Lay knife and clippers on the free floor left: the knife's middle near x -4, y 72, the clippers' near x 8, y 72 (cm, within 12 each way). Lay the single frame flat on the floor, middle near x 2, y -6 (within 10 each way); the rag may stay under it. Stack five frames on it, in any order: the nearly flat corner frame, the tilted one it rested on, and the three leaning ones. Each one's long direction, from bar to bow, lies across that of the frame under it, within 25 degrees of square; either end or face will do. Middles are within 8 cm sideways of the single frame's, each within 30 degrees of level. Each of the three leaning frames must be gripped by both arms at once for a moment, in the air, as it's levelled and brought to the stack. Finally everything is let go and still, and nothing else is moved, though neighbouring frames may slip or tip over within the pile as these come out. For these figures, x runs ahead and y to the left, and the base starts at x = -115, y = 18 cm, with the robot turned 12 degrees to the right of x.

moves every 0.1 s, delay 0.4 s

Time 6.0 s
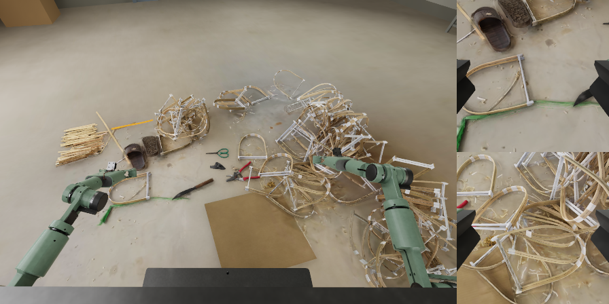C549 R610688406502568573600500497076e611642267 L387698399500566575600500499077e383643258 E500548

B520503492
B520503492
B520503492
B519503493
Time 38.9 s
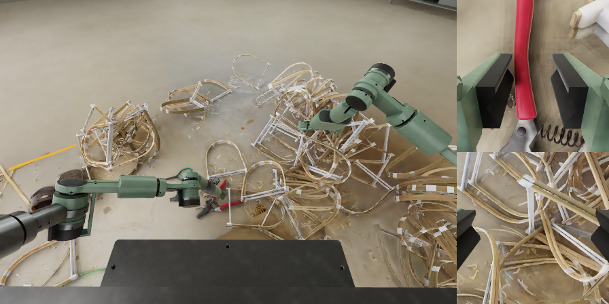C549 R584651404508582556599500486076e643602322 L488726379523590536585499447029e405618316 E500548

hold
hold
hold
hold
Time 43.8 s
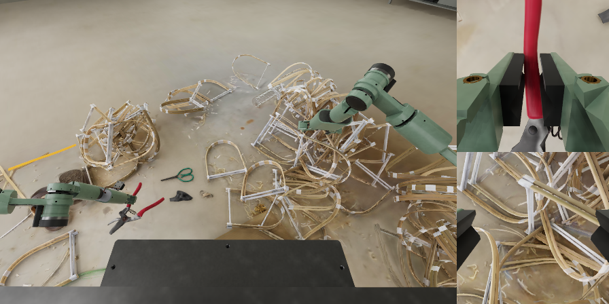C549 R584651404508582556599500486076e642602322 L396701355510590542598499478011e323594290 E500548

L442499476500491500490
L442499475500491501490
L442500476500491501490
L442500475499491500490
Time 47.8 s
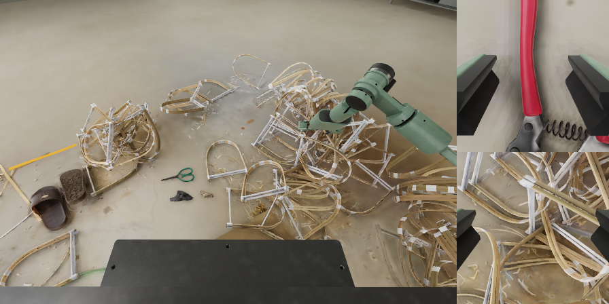C549 R584651404508582556599500486076e642602322 L247724295474591532576499565054e309587235 E500549

L521457497500505500500
L535463496500508500500
L545475496500510499500
L551485497500510499500
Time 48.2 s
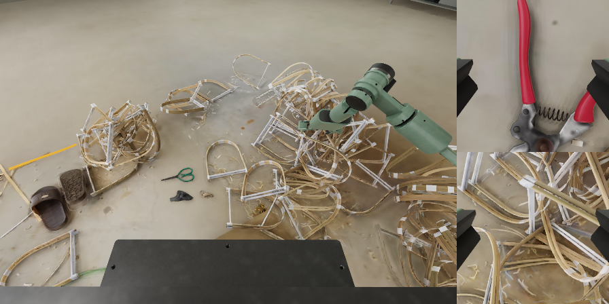C549 R584651404508582556599500486076e643602322 L249710295475591534577498563074e305573232 E500549

L554488497500510499500
L554489497500510499500
L554489498501510499500
L554489498501510499500
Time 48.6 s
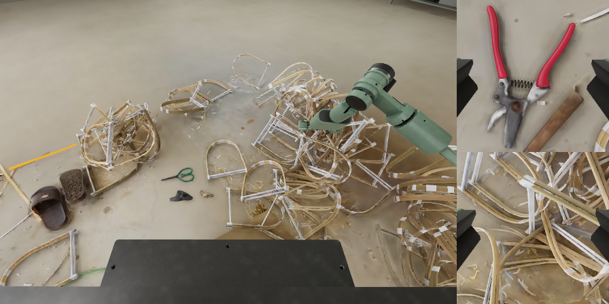C549 R584651404508582556599500486076e643602322 L265696296480591537585497553074e303556224 E500549

L554490498501510499500
L552490498501510500500
L543491498500508500500
L535493499500506499500
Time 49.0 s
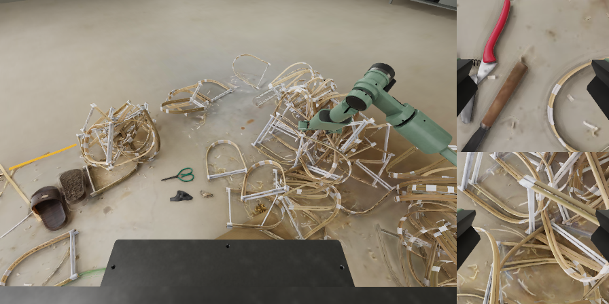C549 R584651404508582556599500486076e642602322 L289691296488590541592495539074e305550218 E500549

L528495499500505499500
L522496500500504500500
L512498499
L503499500
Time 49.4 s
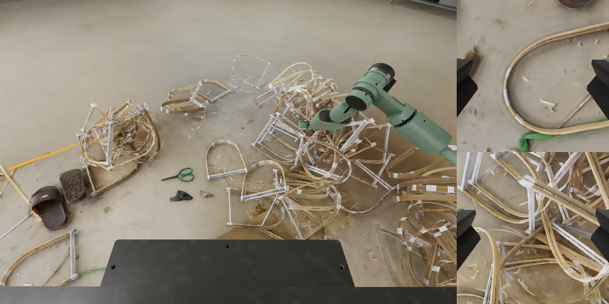C549 R584651404508582556599500486076e642602322 L311686295494590544597494525074e306547214 E500549

hold
hold
hold
L496506498500500500484
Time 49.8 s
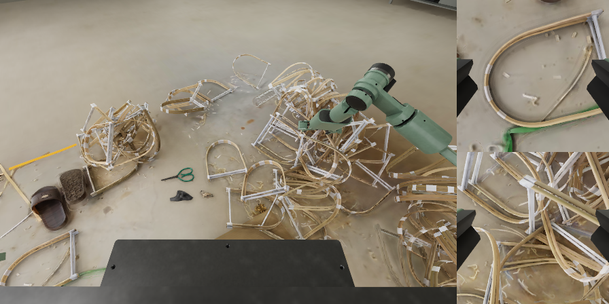C549 R584651404508582556599500486076e643602322 L317685296496590544597493522074e306546215 E500549

L492511497500500501484
L486520495499500501488
L481527493499500501500
L475534492500500502500
L472540491499501502500
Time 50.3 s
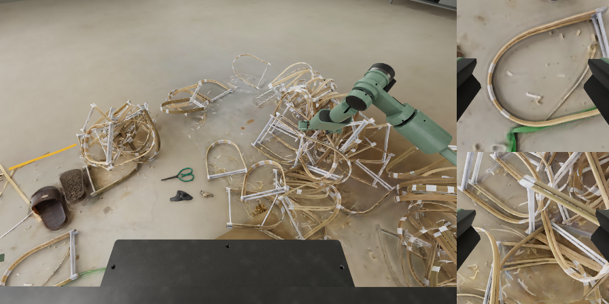C549 R584651404508582556599500486076e643602322 L315687295495590543597494522064e306548214 E500549

L477543493499500502500
L483544496
L491537499
L498529501
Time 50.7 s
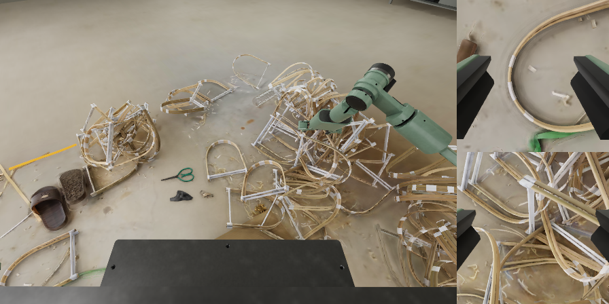C549 R584651404508582556599500486076e642602322 L305700291493590542598497521056e308558211 E500549

L501521501
L501514501
L500506501
L501501501
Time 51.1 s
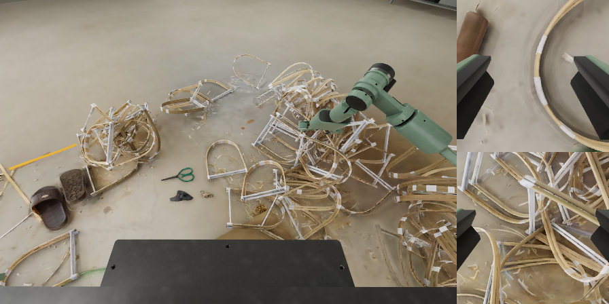C549 R584651404508582556599500486076e642602322 L299718288492591542598499521056e312575210 E500549

hold
hold
hold
hold
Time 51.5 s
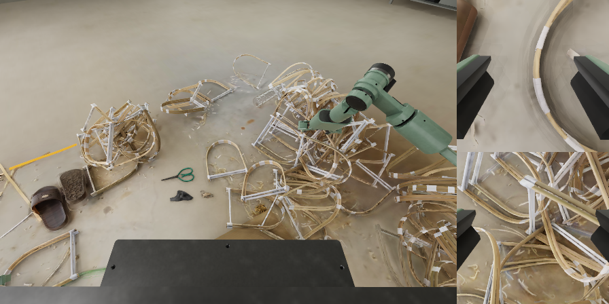C549 R584651404508582556599500486076e642602322 L299721288492591542598499521056e313580210 E500549

L501508501500501501460
L503516501500501501460
L503510501500500500460
L502502501500500500474
L501501500500500500494
L500501500500500500495
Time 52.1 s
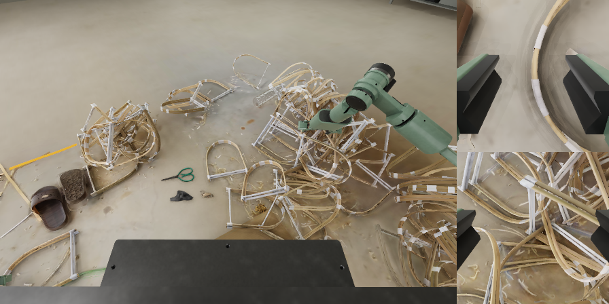C549 R584651404508582556599500486076e642602322 L299724289492591542598500521036e314582210 E500549

L500492500500500500495
L500484500
L501471500
L502459502500501500495
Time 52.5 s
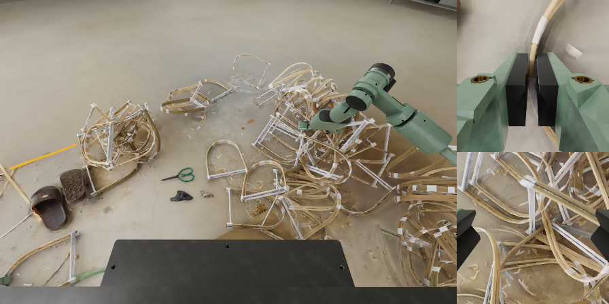C549 R584651404508582556599500486076e642602322 L300726289492591542598500520006e314583210 E500549

L511454509500503500495
L521453515499504500495
L533467525499505500495
L541481532500505501495
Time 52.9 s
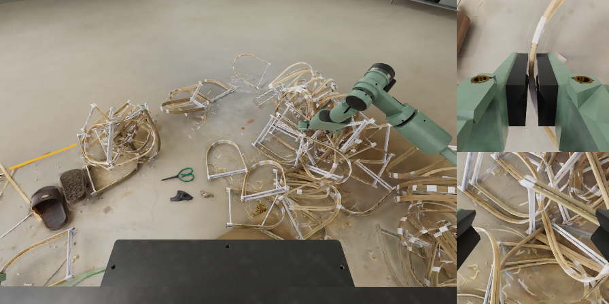C549 R584651404508582556599500486076e642602322 L301716290492590542598499520006e311575211 E500549

L546491537500505500495
L546498538500505500495
L546499540501505500495
L548499539501505500495
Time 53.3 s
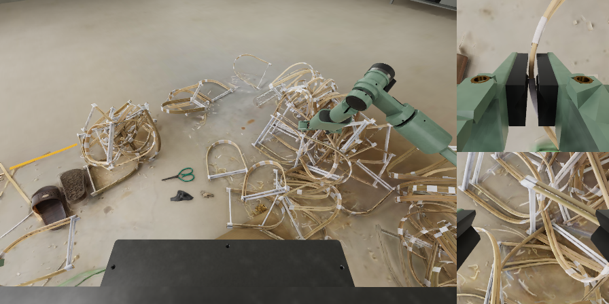C549 R584651404508582556599500486075e643602322 L315699300495591542599500513006e304559223 E500549

L548498541501505500495
L548498541500505500495
L548498542500505499495
L549498543501505499495
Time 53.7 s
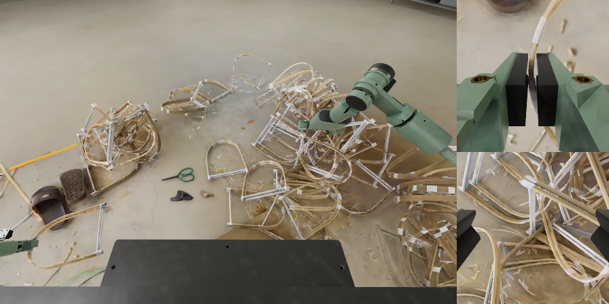C549 R584651404508582556599500486075e643602322 L336698316498591542600500506006e302564241 E500548

L548498541501504500495
L550498541501504499495
L550498541501505499495
L549498540501505500495
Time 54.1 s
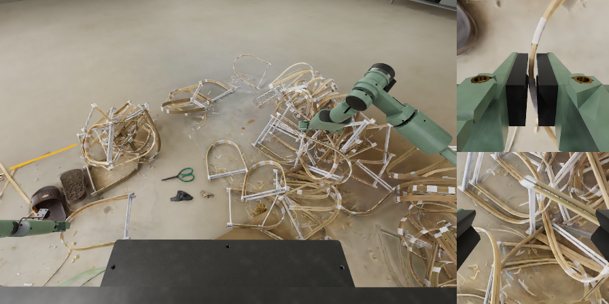C549 R584651404508582556599500486075e643602322 L353698330501591541600500498006e304574256 E500548

L549498540501505500495
L550498540500505499495
L550502540500505499495
L549507539501505499495
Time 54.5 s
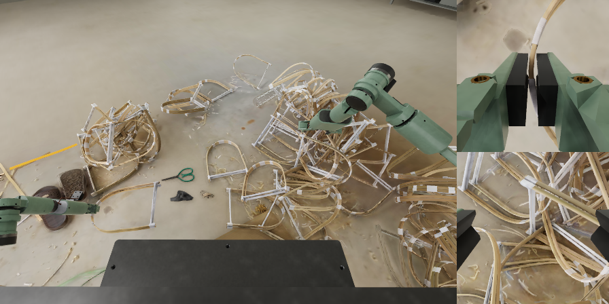C549 R584651404508582556599500486075e643602322 L374698347504591542600500491006e312589271 E500548

L541524532501504499495
L533540525500504500495
L520544513500503500495
L509542505500502500495
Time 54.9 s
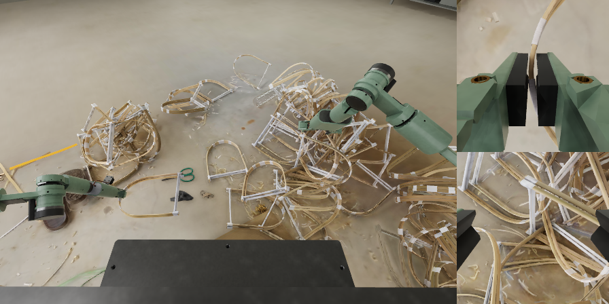C549 R584651404508582556599500486075e643602322 L394699363508591542599499483006e325600287 E500548

L504532500
L500521500
L502514500
L501509500
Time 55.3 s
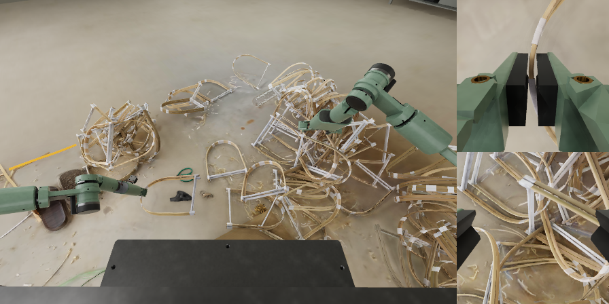C549 R584651404508582556599500486075e643602322 L406715372510590541597499478006e338610295 E500548

L500505500
hold
hold
hold
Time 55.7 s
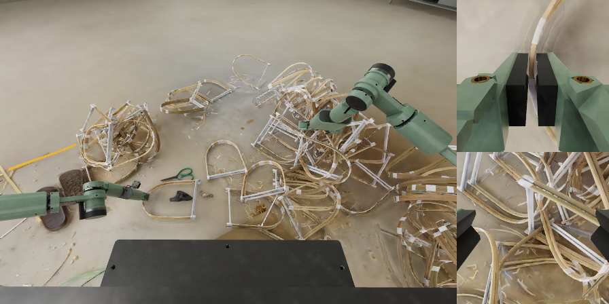C549 R584651404508582556599500486075e643602322 L406724372510591541597500477006e342614294 E500548

L500500500500500500540
L500499500500500500540
L500494500500500500540
L500489500500500500540
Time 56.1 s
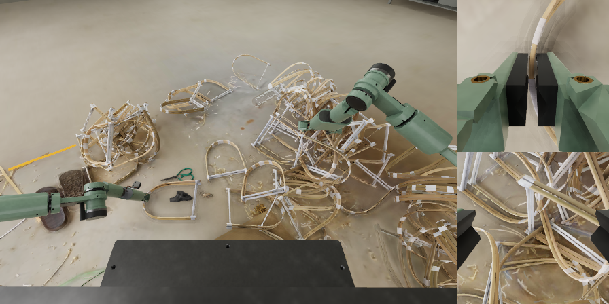C549 R584651404508582556599500486075e643602322 L406724372510591541597500477006e342614294 E500548

L500478500500500500530
L499469500500500499519
L504457502499501498507
L508447502498502497500
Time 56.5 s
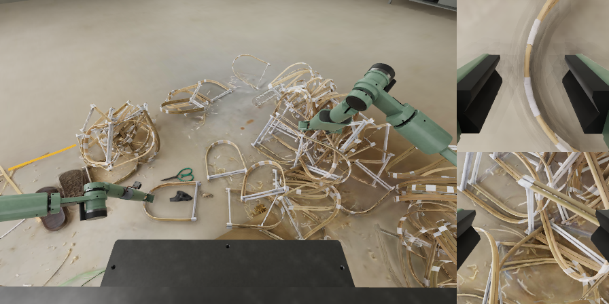C549 R584651404508582556599500486075e643602322 L407723371510591541597499477050e341614294 E500548

L519446506496504494500
L529449507494506492500
L539453509494507490500
L545457509493507489500
